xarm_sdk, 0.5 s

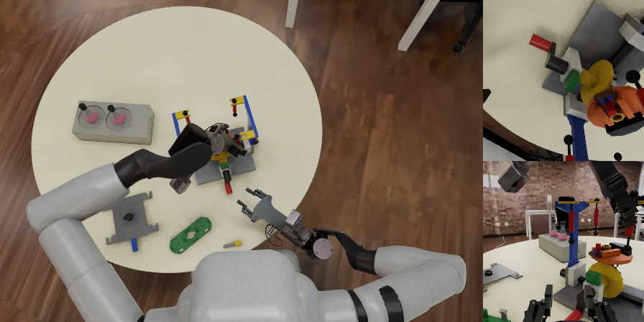R 315 -29 127, 66 75 12, 75 -66 -1, 37. L 459 -15 206, 31 -40 -86, 78 63 -1, 11. Camera 63 -4 1176, 33 -2 -94, -11 -99 -2
right.set_servo_cartesian([315.4, -29.0, 127.3, -3.6, -82.9, -127.7])
right.set_gripper_position(446)
left.set_servo_cartesian([458.6, -15.3, 205.8, -179.5, 30.3, 129.2])
left.set_gripper_position(132)

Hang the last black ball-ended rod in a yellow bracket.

right.set_servo_cartesian([315.4, -29.0, 127.1, -3.5, -83.0, -127.9])
right.set_gripper_position(450)
left.set_servo_cartesian([459.7, -21.1, 206.1, -179.7, 30.2, 129.1])
left.set_gripper_position(0)
